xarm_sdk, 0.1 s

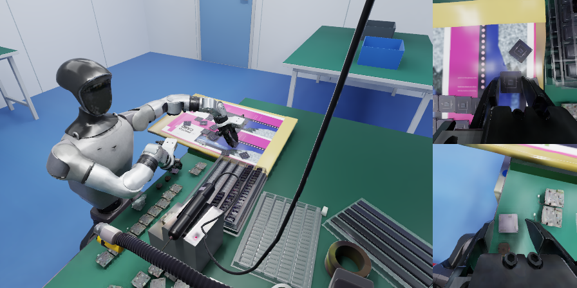R 88 220 39, -16 62 -77, 97 25 0, 54. L 254 440 75, 48 4 -88, -5 -100 -7, 36. Camera 641 -440 729, -39 72 -57, 88 47 0
right.set_servo_cartesian([88.5, 219.9, 39.2, -179.9, -39.8, 104.4])
right.set_gripper_position(562)
left.set_servo_cartesian([253.7, 440.2, 74.5, -175.6, -28.3, -5.0])
left.set_gripper_position(377)

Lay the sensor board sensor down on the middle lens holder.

right.set_servo_cartesian([85.9, 219.8, 48.1, -179.0, -40.0, 104.0])
right.set_gripper_position(566)
left.set_servo_cartesian([254.8, 441.9, 92.4, -175.2, -28.8, -5.0])
left.set_gripper_position(282)
